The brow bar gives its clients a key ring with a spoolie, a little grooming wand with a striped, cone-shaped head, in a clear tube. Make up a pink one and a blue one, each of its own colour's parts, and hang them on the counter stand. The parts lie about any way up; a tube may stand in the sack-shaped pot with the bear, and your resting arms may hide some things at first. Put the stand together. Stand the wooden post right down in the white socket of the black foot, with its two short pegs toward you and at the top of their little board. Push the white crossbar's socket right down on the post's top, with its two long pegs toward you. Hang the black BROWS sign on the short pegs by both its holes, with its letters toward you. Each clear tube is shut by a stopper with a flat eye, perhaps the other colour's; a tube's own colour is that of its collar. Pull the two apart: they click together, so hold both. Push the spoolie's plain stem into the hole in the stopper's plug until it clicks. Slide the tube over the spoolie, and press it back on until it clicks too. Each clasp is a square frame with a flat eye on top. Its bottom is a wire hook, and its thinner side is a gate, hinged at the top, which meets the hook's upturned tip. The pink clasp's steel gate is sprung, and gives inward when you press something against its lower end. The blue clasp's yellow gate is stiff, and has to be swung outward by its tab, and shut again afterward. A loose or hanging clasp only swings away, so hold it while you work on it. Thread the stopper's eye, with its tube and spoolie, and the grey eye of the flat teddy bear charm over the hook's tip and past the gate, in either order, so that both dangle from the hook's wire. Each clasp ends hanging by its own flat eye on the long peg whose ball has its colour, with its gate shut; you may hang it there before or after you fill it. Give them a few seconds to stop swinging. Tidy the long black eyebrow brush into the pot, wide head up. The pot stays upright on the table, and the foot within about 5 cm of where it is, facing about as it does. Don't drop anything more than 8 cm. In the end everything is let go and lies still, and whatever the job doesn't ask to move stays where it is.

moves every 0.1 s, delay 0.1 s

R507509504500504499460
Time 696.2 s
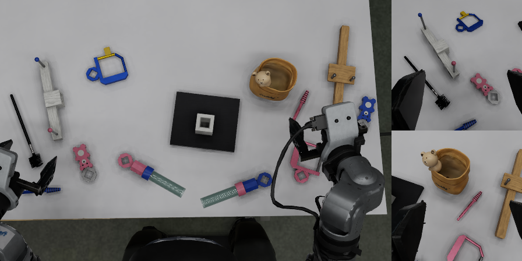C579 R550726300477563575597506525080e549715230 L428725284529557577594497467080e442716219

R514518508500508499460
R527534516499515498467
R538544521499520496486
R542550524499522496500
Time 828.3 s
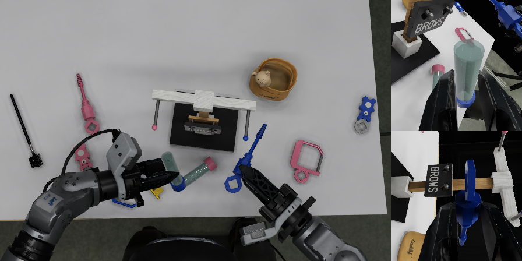C579 R512720275426508566492400502021e570697209 L486728279590535525542439433021e427704228

R456509488519476479490 L456474540468491489490
R457513486516473479490 L456474541468491489490
R457519484513471479490 L462480532473492491490
R458522483511471479490 L469486524477492493490
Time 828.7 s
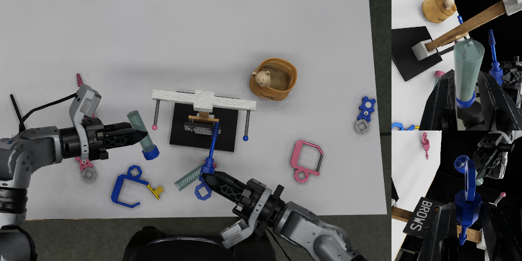C579 R497723272411516543471408474021e568702220 L474718294593532520538416460021e426697242

R459524482511471480490 L479495512486494497490
R460524481511471479490 L486497506493496499490
R467521484509476482490 L491497502
R475517486506481486490 L493495504
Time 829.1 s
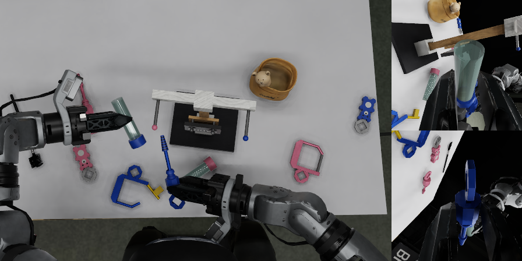C579 R483730267407533515464421451021e564705233 L470718296593532519537411473020e427693248

R487511492503489492490 L494494505502498499490
R494505497502495496490e498497512 L494493505502497499490
L496494504
R498497502 L498495503
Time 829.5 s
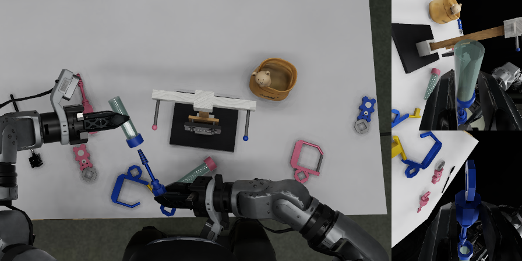C579 R481734264409541507462425446021e561706239 L469717297592532521537411473020e427692248

R498495502 L499498500
R498495503
R498496502
R498496501
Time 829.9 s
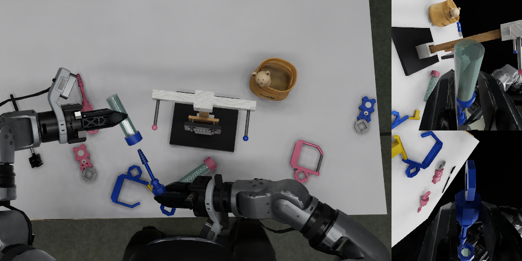C579 R481733265409540508462425446021e561705239 L469717297592531522537411473021e426692248

R499498500
hold
hold
hold
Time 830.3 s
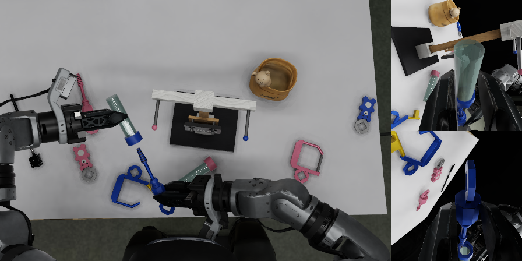C579 R480733265409540508463425446021e561705240 L469717297593531522536411473021e426692248

L502505497500502500490
L503510494499504500490
L507513486499503501490
L509514481
L509505486
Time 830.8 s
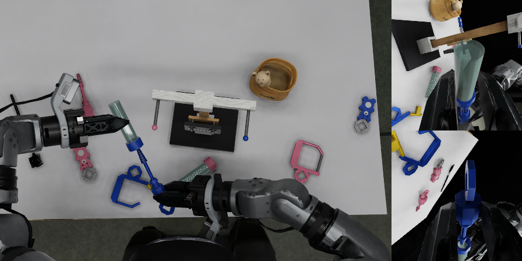C579 R480733265409540508463425446021e561705240 L470721292593533519537411474020e426694246

L509500490
L509502489
L509504487
L507501493
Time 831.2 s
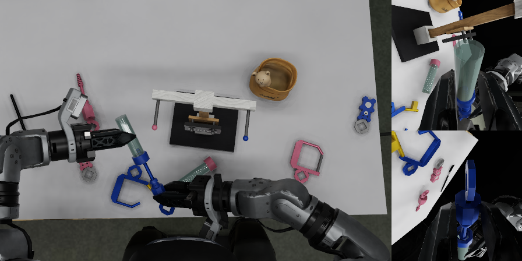C579 R480733265409540508463425446021e561705240 L472723288593533519537411473021e425697241

L505500495
L505501494
L505502493
L506502493e497499494
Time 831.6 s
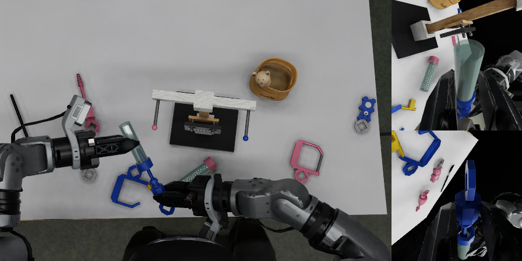C579 R480733265409540508463425446021e561705240 L473723286593532519537411472021e425698238

L505502494e497499494
L505503493
L505503494
L503501497
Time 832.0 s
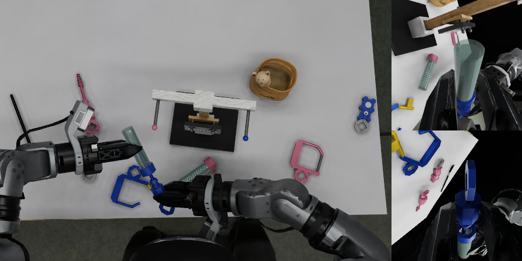C579 R480733265409540508463425446021e561705240 L474724284593532519537411472021e424698237

L502500499
hold
hold
L502501497
L503502495
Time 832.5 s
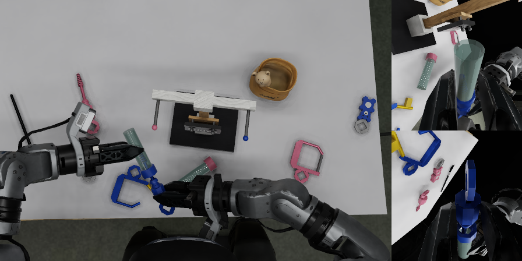C579 R480733265409540508463425446021e561705240 L475724283593532519536411472021e424698236

L503501496
L503501496
L503502496
L503503495
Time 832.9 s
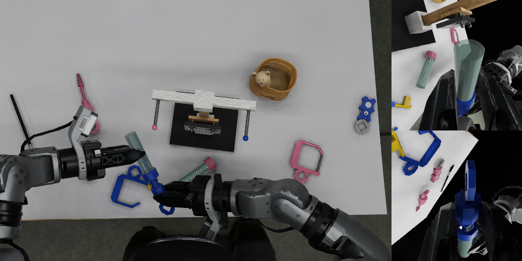C579 R480733265409540508463425446021e561705240 L476725282593532519536411472021e424698235

L503502495
L502501497
L502500498
hold
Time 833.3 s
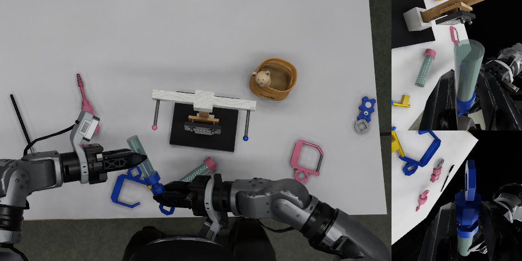C579 R480733265409540508463425446021e561705240 L476725281593532519536411472021e424699233

hold
hold
R500499501 L501501498
R500498501 L502502496
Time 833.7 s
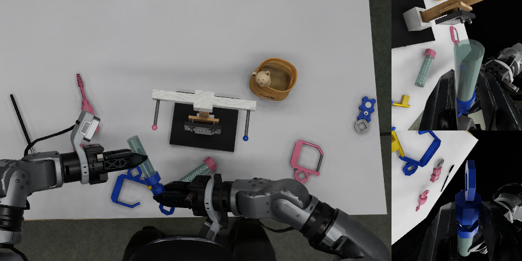C579 R480733265409540508463425445021e561705240 L476725280593532519536411472021e424699233

R500498502 L502503494
R499497502500501501490 L503503494499501499490
R499495505501502502490 L504504493
R498494507502502503490 L504505491497502500490
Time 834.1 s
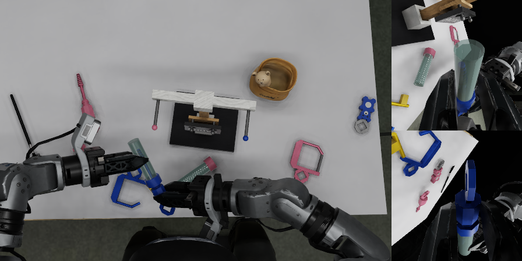C579 R480733265409540507463425445021e562705240 L477726280593531520536411472021e424700232

R498494506502502502490e502496505 L503505492497502500490
R498494506502502502490e502496505 L502506491497503501490
R497493507502503503490 L503507489496503500490
R497493507501503503490 L502507490496503501490
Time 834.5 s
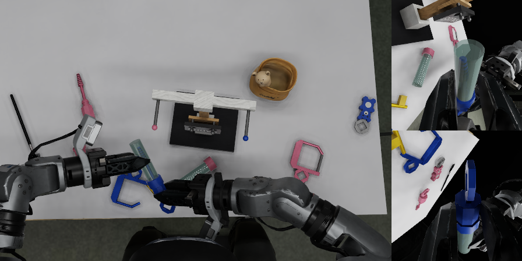C579 R481733265409540508463426445021e562704241 L477726279593530519535411472021e424700232

R497492507502503503490 L502506490496503501490
R497492507501502503490 L502506490496503501490
R497492507502502503490 L502506490496503501490
R497492507502502503490 L502506490496503501490
R497492507502502503490 L502506491496502501490
R497492507502502503490 L502506491496502501490
R497492508502502503490 L502505491496502501490
R497492508502503504490 L502505491496503500490
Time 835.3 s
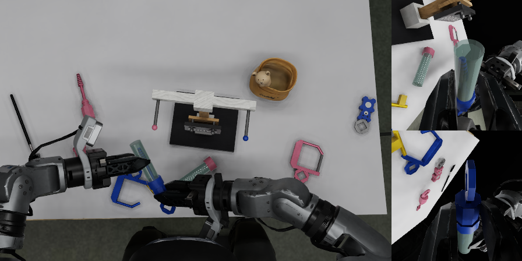C579 R481733265409541508462426445021e562704241 L477726279593531520535411472021e424700231

R497492508502503504490 L502505491496503500490
R498496503501501502490 L501503495498502500490
R500500499500500500490 L499500501500500500490
L499500500500500501514
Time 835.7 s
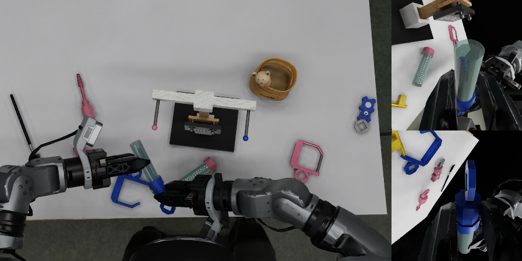C579 R481733265409540508463425445021e562704241 L477726279593530519535411472021e424700231

L500500500500500500512
R499500500 L500501500500500500510
R499500498
R499500498499499500490 L491498498
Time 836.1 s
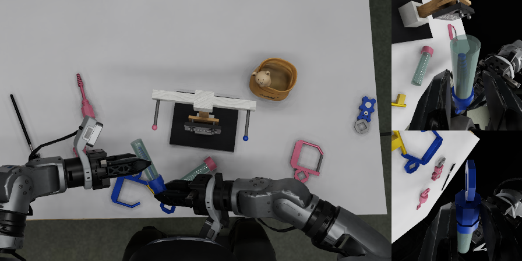C579 R481733265409540508462425445021e562704241 L477726278594530519534410472031e424699231

R498500498 L481496496
R508498498498500500490 L474494495
R518496497496500500490e515486499 L473493497
R535492496496500500490e527475493 L480501497501499508500
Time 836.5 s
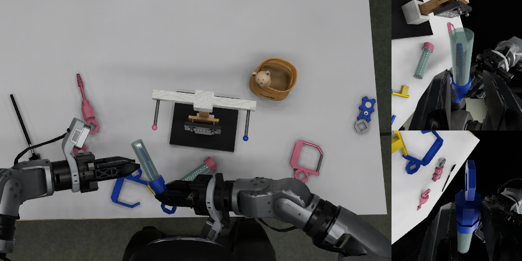C579 R484733265409542507461425446021e565701240 L471724277594530518534410472031e422696229

R543488495496500501490 L487510498502499514500
R547485492499500502490 L491521495503498525500
R547483491502500503490 L491527493504497532500
R538484492504500503490 L489530492504497537500
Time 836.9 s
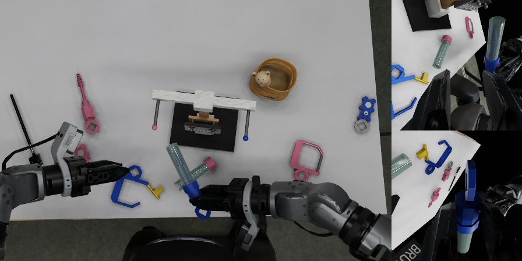C579 R501730262409542506461423449021e574691235 L467731275583552521556422472031e420694227

R530487495505500503490 L489529494505497537500
R515491499504500503490 L488530493504497538500e505510494
R507496501 L488531491504497538500e507515496
R502499502 L488531489503498538500
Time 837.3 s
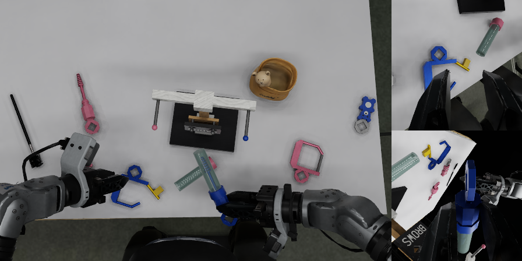C579 R507726260408539508463424446021e578683230 L463741272551582528585457471031e421696224

R502501501 L487531489503498538500
R502501501 L491527490502498531500
R502501501 L493522490502499524500
R502501501 L495513493501500514500
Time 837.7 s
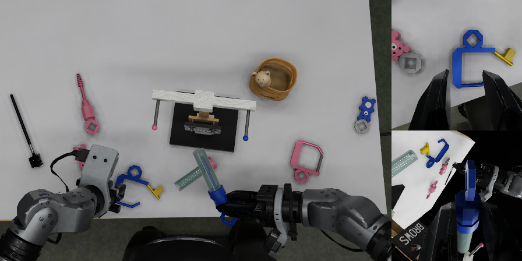C579 R507726260408539508464424446021e578683230 L460750269516593532596493473031e424701225

R502501501 L497506496500501507500
R502501500 L498503499500500503500
L500502499
L500502498
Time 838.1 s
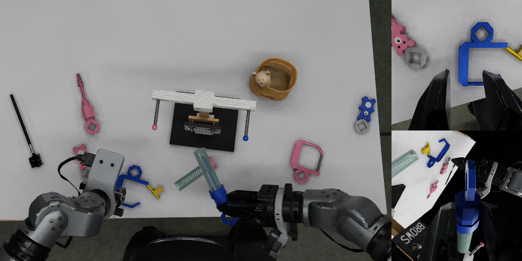C579 R508726260408539508463424446021e578683230 L459751269511594533596499473031e425702225

L500502498
hold
hold
hold
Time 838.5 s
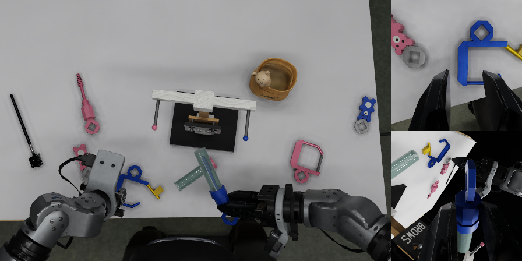C579 R508726260408539508463424446021e578683230 L459751269511594532596499473031e425703225

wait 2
L501507502
L501513504
L501516505
L499514506500501501500
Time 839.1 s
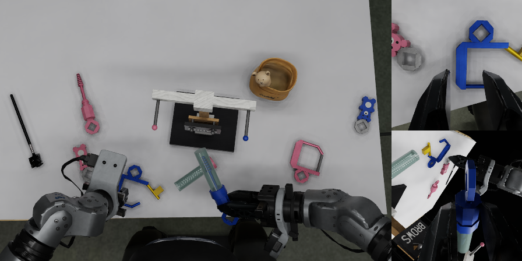C579 R508726260408539508463424446021e579683230 L459755269510594532596499473031e426704225

L500510505
L499508504
L500507503
L500507504
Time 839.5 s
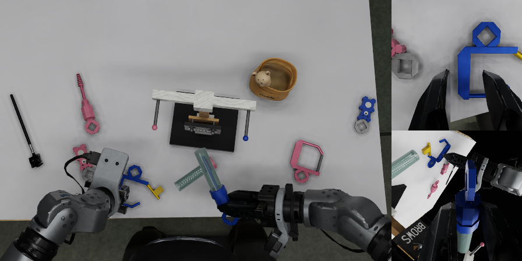C579 R508726260408539508463424446021e579683230 L459758270510594531596499472031e428705226

L501507504
L501507504
L501504503
L500501503
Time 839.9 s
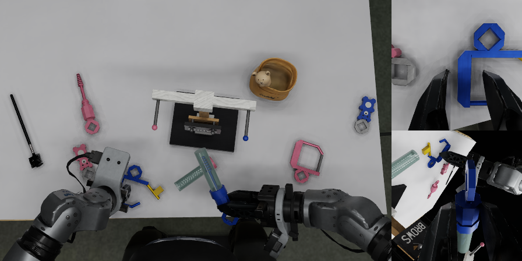C579 R508726260408539508463424446021e579683230 L460761271510594531596499472031e428706226

L500500502501500500469
L500500502501500500469
L500499502501500500482
L500500500500500500488
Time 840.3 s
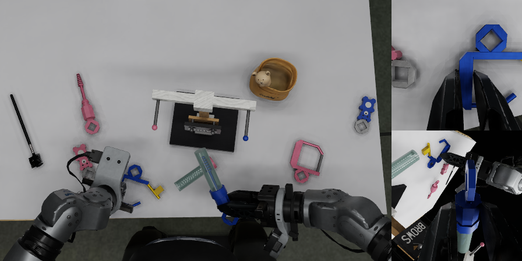C579 R508726260408539508463424446021e579683230 L460761271510594532596499472013e428706226

L500500500500500500488
L500500500500500500488
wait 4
R498495500493501500490 L500484500
R495490500487502501490 L500469499
R491480499475504502490 L503464504503502493490
R487473498467505503490 L505468510506505487490
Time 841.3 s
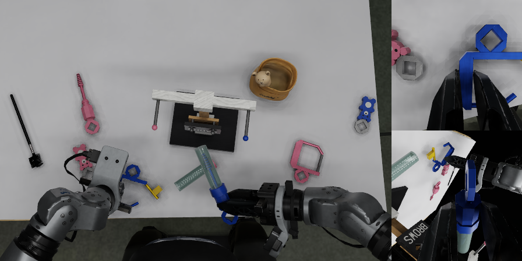C579 R507724261409540506462419457021e578682233 L460754271511594532596498472013e427704226

R486470497462506503490 L506465518511507478490
R485470496460506503490 L507459524515510472490
R486471495459506503490 L506452530519510469490
R486469495459506504490 L507449533520510468490
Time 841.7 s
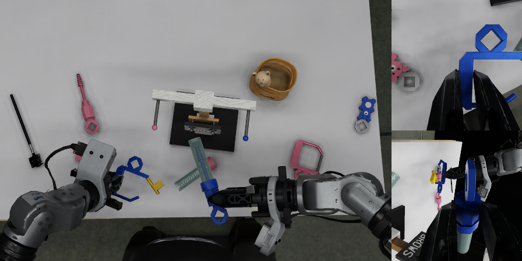C579 R502714262408539497461408497021e577679239 L463742276543581540588473460013e422698223

R486469496459507504490 L506447533520510467490
R486468497459507504490 L503448532520510468490
R486468499459507503490 L500443527521512470490
R486468498459507503490 L498439523523514472490
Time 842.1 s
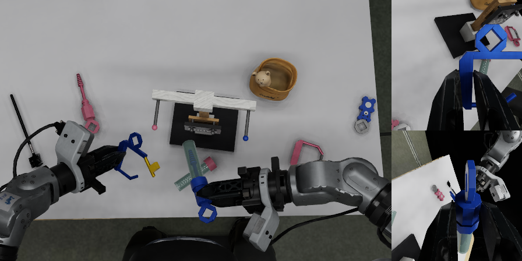C579 R498704262406533489466416541021e576676243 L466725286575548546566452442013e421695222

R486468498460506503490 L494432513526516480490
R486469498460506503490 L490428505528516487490
R483472497460506503490 L486426494530516497490e495489503
R482477495460506502490 L484425490532515502490e494486502
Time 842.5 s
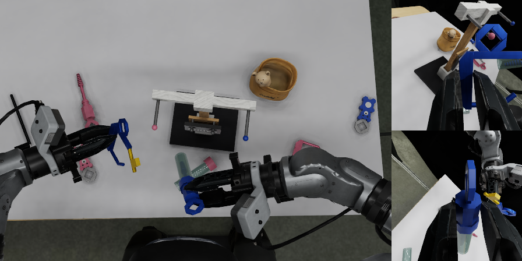C579 R493694262404524484473443577021e575674246 L464703288591518538542462417013e420693224

R478486491460505501490 L483427484532515506490
R475493487461504500490 L484427481533516508490
R470504483461503499490e486523517 L498451476525521506490
R467512481461502498490e481531519 L510476472516525504490
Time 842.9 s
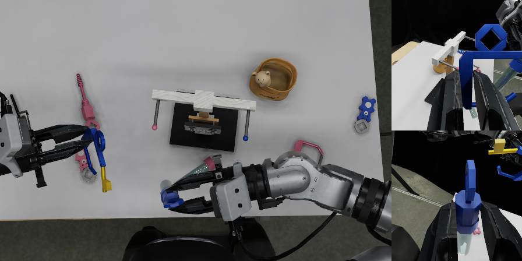C579 R485692259403516482479484596021e572677250 L461680281596514523524497403013e418689226

R463520478462501497490 L524514473501525502490
R463525477463500496490 L531539477490522501490
R463530476462500495490 L530543483487516500490
R463531478462501495490 L524536488488512500490
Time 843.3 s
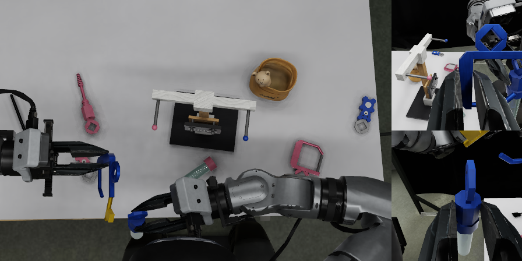C579 R470701250403509477481535592021e563690256 L471691272599515494495490401013e419690229

R480513491474500496490 L513519494494506501490
R497496504485500498490 L505508498498503501490e498494502
R505489508495500500490 Le497491500
R501487503498499503490 L499497501
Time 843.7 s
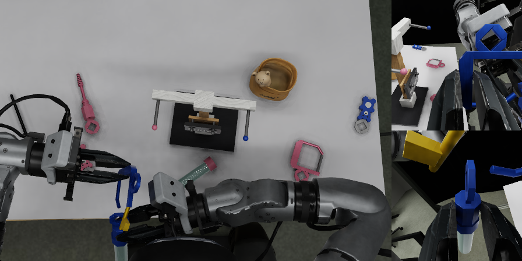C579 R468704250403509478486552584021e558694257 L474695270598517488490486401013e420691230

R498490498500498503490 L498496503
R498492497500498503490 L498496503
R498492497501498503490 L498496502
R498492497501498503490 L499497501
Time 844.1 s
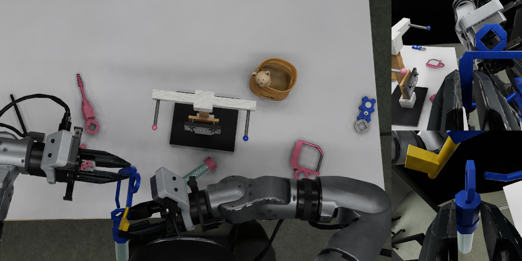C579 R468704250403508477485553584021e559694257 L473695271598516489491486401013e419690230

R498493498 L499498501
R499495499
R500497500
R500498500
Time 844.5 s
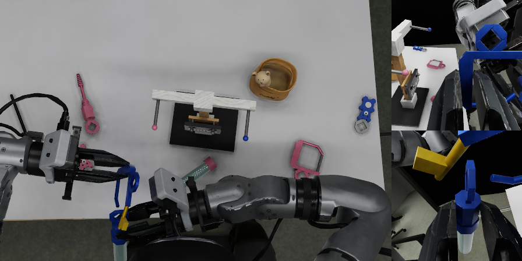C579 R467702250403507476483552584021e559694257 L473694271598516489491486401013e419690230

hold
hold
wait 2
R500502503500499499490
R499503506501498498490
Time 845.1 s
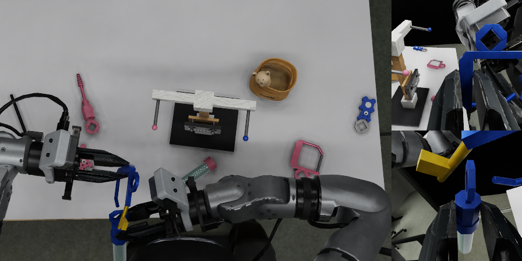C579 R467701250403506475482552584021e558693258 L473694271598516489491487401013e419690230

R499504506501498497490
R499505506
R499505506
R499506507
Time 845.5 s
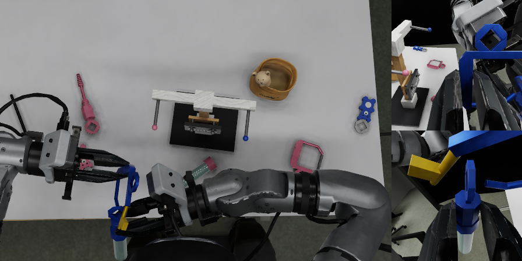C579 R467702252404508474481551584021e558692259 L473694271598516489491487401013e419690230

R498506507
R498507507
R498506507
R499507507502501499490
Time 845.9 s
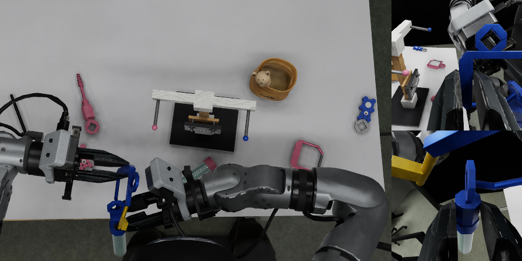C579 R466704254404508474482552583021e557693259 L473694271598516489491487401013e419690230

R499507508503502499490
R499506507503502500490
R498506507504502500490
R498507508505503499490
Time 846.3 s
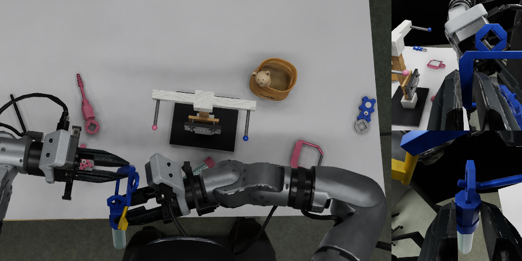C579 R466705256403509476483549585021e556693260 L473694271598516489491487401013e419690230

R499507507506503498490
R499507508507505498490
R499506508509505498490
R500505507509505499490
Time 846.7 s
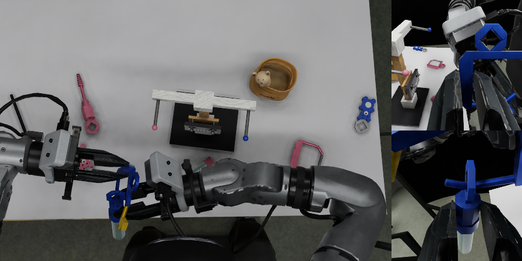C579 R465706259403512481488542590021e556693260 L473694271598516489491487401013e419690230

R500505507508504499490
R500505508507504499490
R500505507506504498490
R500506508505503498490
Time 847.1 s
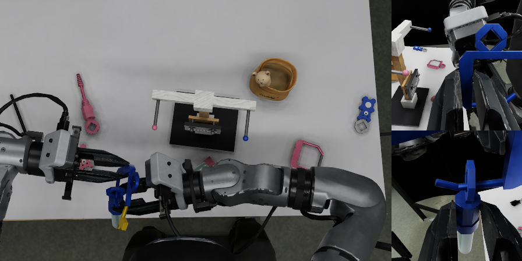C579 R465707261402514487492535593021e556693259 L473694271598516489491487401013e419690230

R501505508505503499490
R501505508504502499490
R500505508504502499490
R501506510504503498490
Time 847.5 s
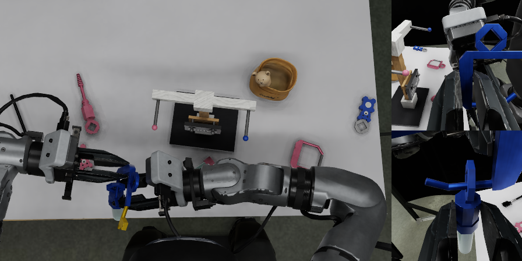C579 R465708263402515490495531595021e556693259 L473694271598516489491487401013e419690230

R500504509504502499490
R500503506503502499490
R500502504
R500501502
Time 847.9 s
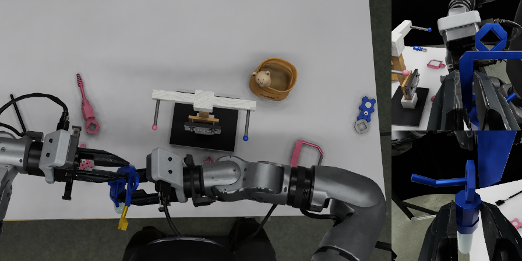C579 R465709265402516492497528596021e556693259 L473694271598516489491487401013e419690230

hold
hold
R500500500500500500514
R500499500499500500512
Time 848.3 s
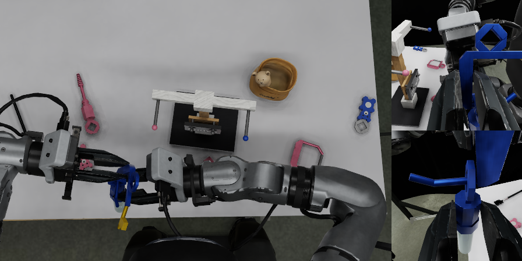C579 R465709265402517492497528596022e556693259 L473694271598516489491487401013e419690230

R500499500499500500510
hold
R510499500
R520497501 Le497491499
